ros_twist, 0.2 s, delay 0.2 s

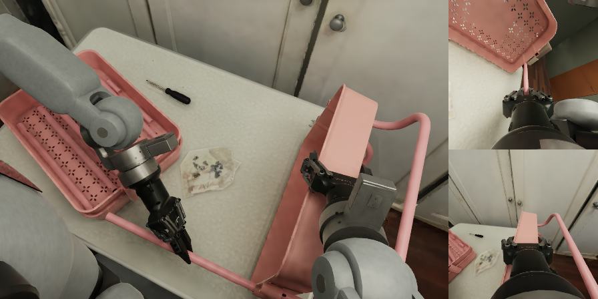R 448 -276 268, 77 28 -57, 31 -95 -4, 80. L 173 -135 129, -31 -76 -58, -71 -21 67, 16. Camera 103 -266 833, 38 26 -89, 57 -82 0

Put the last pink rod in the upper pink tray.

right_twist: {linear: {x: 0.000, y: 0.000, z: 0.000}, angular: {x: 0.00, y: 0.00, z: 0.00}}
right_gripper: {position: 0.042}
left_twist: {linear: {x: -0.003, y: 0.014, z: 0.004}, angular: {x: 0.00, y: 0.00, z: 0.00}}
left_gripper: {position: 0.000}
